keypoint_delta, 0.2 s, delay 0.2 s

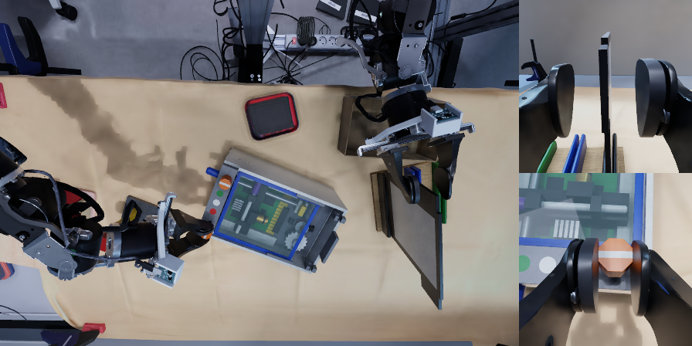R -107 410 -256, 76 59 -27, -34 0 -94, 19. L 247 358 -154, 20 -43 -88, -97 3 -24, 39. Camera 553, -2 95 -32, 100 2 0

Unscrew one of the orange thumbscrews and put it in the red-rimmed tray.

R500499500494500483507500519 L491485546477511495487510486
